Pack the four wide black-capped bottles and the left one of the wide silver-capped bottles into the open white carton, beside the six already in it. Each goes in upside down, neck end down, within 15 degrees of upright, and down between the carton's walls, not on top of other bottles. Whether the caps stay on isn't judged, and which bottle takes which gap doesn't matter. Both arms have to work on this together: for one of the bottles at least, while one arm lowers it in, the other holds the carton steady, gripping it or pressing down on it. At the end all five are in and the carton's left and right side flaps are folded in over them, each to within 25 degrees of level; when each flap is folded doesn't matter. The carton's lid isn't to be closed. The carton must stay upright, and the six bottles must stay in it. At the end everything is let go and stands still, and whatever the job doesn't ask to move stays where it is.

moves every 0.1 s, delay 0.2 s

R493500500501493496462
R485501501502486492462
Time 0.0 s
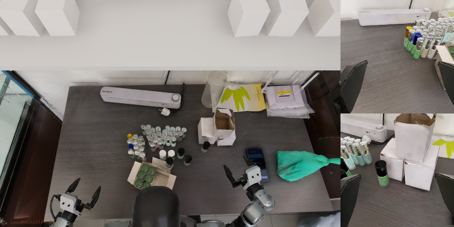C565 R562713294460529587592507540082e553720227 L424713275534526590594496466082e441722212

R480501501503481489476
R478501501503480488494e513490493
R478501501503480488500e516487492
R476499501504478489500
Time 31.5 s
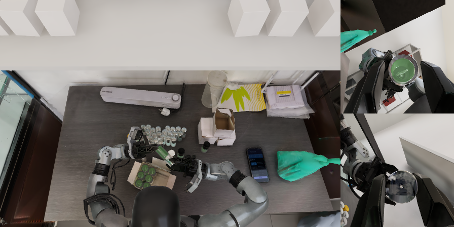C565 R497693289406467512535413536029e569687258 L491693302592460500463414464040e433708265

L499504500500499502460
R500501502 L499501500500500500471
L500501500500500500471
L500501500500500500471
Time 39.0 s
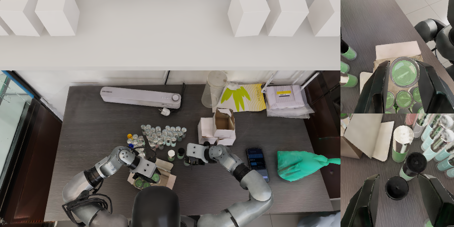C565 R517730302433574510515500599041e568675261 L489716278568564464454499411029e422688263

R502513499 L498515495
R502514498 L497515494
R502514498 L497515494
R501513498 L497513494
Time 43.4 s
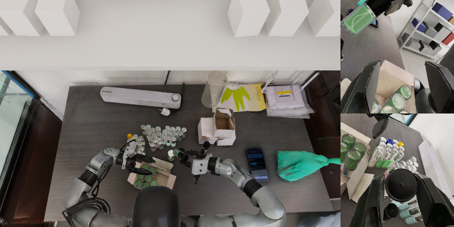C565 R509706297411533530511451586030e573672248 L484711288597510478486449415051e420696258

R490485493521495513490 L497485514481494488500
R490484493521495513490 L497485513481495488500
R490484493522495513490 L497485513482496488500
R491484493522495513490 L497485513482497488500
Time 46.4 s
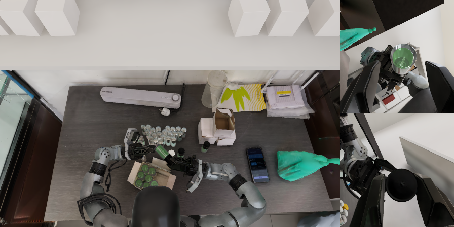C565 R498694290406468513535413535030e569694255 L488695302592460499462415465051e430704265

L508495501500500500491
L505496501500500499494e509508502
L503497501e508507501
hold
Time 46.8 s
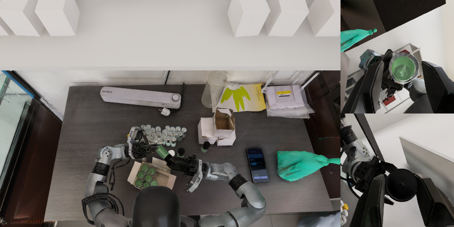C565 R498694290406467513535413535030e569694255 L492693302592460499463414464042e433707265

L499503501500499502460
L499504501499500502460
R500502502 L499502500499500500471
R500502502 L499502500499500500471
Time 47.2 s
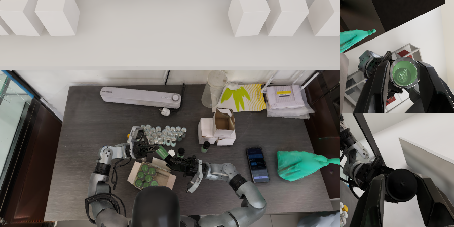C565 R498693289406467512535413535030e569694255 L492693303592461499463414464029e434708266

R500501502 L500500500500500500471
R500501502500500500514
R500501502500500500513
R500500501500500500511
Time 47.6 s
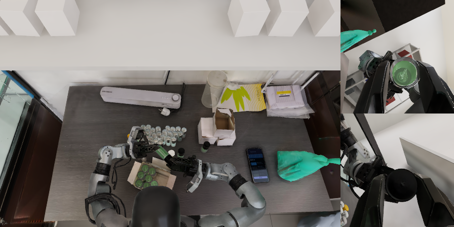C565 R497694289406467512535413535030e569694255 L492693303592461500463414464029e434708265

R498500497
R498500497
R499500498
hold
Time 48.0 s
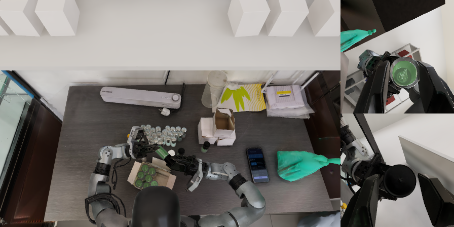C565 R498693290407467513536413535041e568694255 L492693303592461499463414465029e434708265

R505502497498500499500 L499500501
R511503496497500498500 L498500502
R515504494496501498500 L498500502
R515504494496501498500 L498500502
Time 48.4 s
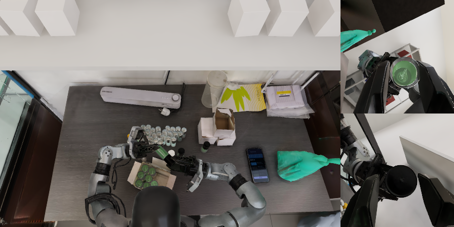C565 R499694290406468513534413536041e569693254 L492693303592460500463414464029e434708266

R515504495497501498500 L498501502e505503502
R514503499492501495500 L500503497507503504490e505499504
R514506504488503492500 L500504493514505506490
R512509508483504490500 L501508490519506509490
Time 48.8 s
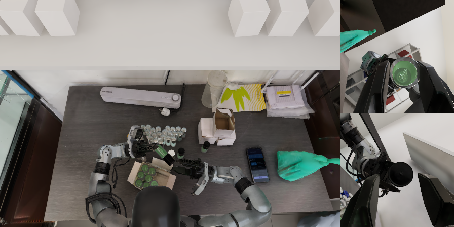C565 R503696288405473515531414540041e571690251 L491693303592461499463414464029e435707266

R509510508482503490500 L503509488520507510490
R508511511482503489500 L504510487520508510490
R507512512482504489500 L503509487520508510490
R507513513482505489500 L503509488520508510490
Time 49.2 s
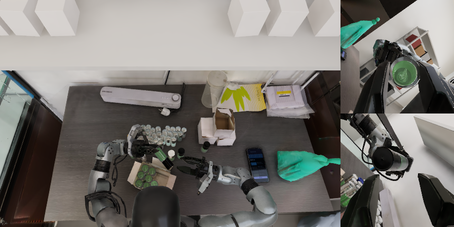C565 R507698290403489522522419554041e573683250 L491695300595471485467420449029e435705268

R506514512482505489500 L503508488520508509490
R506514513482505489500 L503508488521508509490
R505515513482505488500 L502508488521508509490
R505515513482505488500 L502508488521508509490
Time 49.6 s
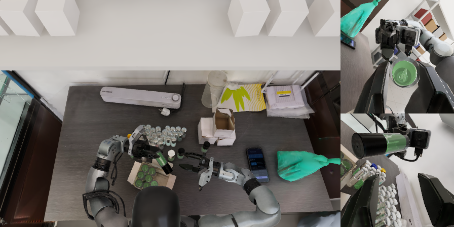C565 R509702294404507526513429569041e573678250 L492697296595487471470431434029e434702269

R505515513482505488500 L503508488520507509490
R505515512482505488500 L503508488520507509490
R505515512482505488500 L502507489521508509490
R505515512482505488500 L502507490521508509490e494486501
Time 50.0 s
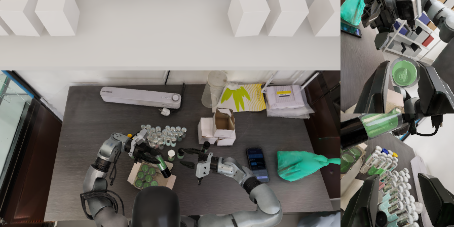C565 R510706298407526526507443582041e573675251 L492700292592505461470445422029e432699270

R505516512482505488500 L502507490521507509490e493485500
R504516512482504488500 L502507489520507509490
R504516512482505487500 L503506487519508508490
R505516513483505487500 L502507490521508509490
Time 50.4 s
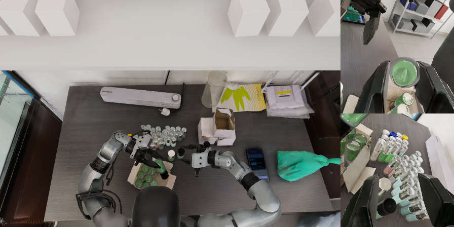C565 R510711301413544523503460592041e571674253 L493702288586526457468463413029e430695270

R506516512483506487500e493506515 L502508491520507508490
R506511509489505491500 L502505495514504506490
R506506510491505493500 L501505496513503505490
R505505511492503492500 L501505497514504505490
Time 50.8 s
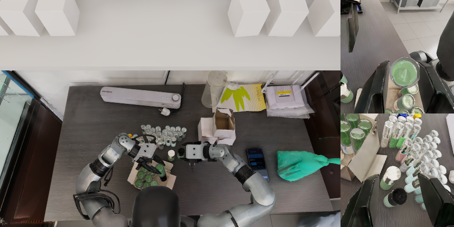C565 R510716304421560514502480598041e569675259 L493704284579544456461479410029e429692270

R503506511491503492500 L501505497514504505490e496488499
R504508509491504492500 L501505497513504505490e497487500
R505509508491504492500 L501505496511503505490
R505507508492504493500 L502505495510504504490
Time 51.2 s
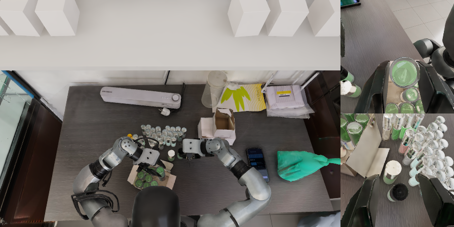C565 R510718306427568509503491600041e566676263 L493705282573555460458491410029e428690270

R505506508494504494500 L501504498510503504490
R504505507497503496500 L501505500507501502490
R503504507499502497500 L501504501503499501490
R503503507 L501504501
